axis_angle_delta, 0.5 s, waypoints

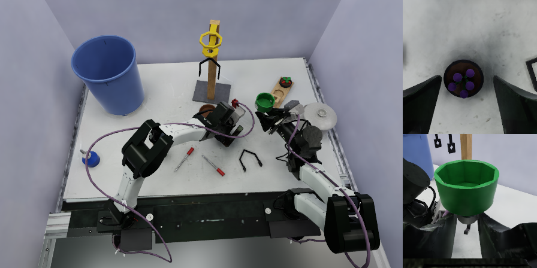R 313 -205 225, 82 55 14, 56 -83 0, 31. L 328 -88 32, 40 -49 -77, -78 -63 0, 77. Camera -158 35 957, 47 -2 -88, -5 -100 0

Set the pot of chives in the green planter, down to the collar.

right position: 0.1 0.0 -0.1; rotation: 0.54 0.75 -0.38 0.3; gripper: 0.0
left position: 0.2 0.0 0.0; rotation: 0.07 -0.95 -0.31 0.6; gripper: 7.4
